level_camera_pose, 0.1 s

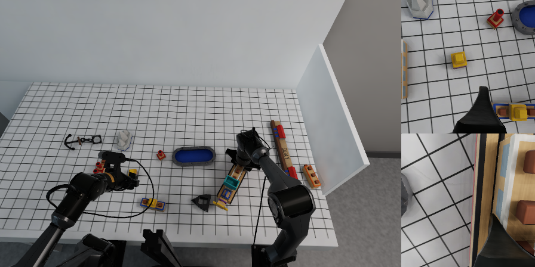R 181 895 425, 5 99 10, 87 1 -49, 31. L -242 793 332, 20 84 51, 97 -10 -22, 56. Camera 988, 1 84 54, 100 -2 0
R545724356505599510587501451031 L439698333520584551597490478056

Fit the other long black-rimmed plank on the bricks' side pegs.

R546726356505599511586501449019 L439698333520584551597490478055
